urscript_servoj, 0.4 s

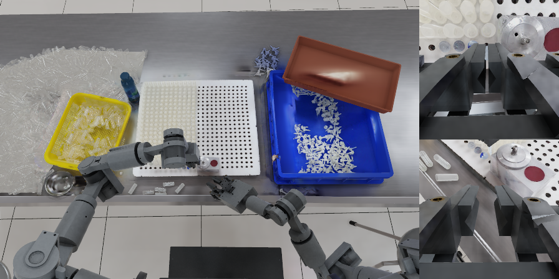R joints 113 -109 -106 -103 3 79 -10, 368 61 100, 49 55 -67, 75 -66 0, 17. L joints 27 82 -35 -92 -55 105 -85, 442 145 101, 11 -8 -99, 0 -100 8, 2. Camera 7 45 1271, 42 2 -91, 1 -100 -2
servoj([1.9798, -1.9107, -1.8460, -1.8023, 0.0570, 1.3763, -0.1673]) # right
rq_move(198) # right
servoj([0.4668, 1.4276, -0.6191, -1.6097, -0.9621, 1.8379, -1.4760]) # left
rq_move(248) # left

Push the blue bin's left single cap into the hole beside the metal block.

servoj([1.9819, -1.9115, -1.8457, -1.8004, 0.0622, 1.3752, -0.1682]) # right
rq_move(194) # right
servoj([0.4812, 1.4296, -0.6065, -1.5860, -0.9479, 1.8109, -1.4621]) # left
rq_move(255) # left
